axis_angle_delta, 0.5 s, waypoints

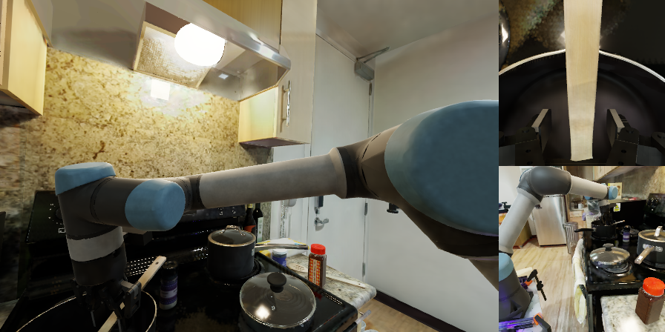R 529 565 139, 15 -17 -97, -76 -65 0, 50. Camera 69 591 441, 81 -59 1, -59 -80 4

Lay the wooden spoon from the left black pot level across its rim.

position: 0.0 -0.1 -0.2; rotation: -0.60 0.68 0.42 0.2; gripper: 1.0
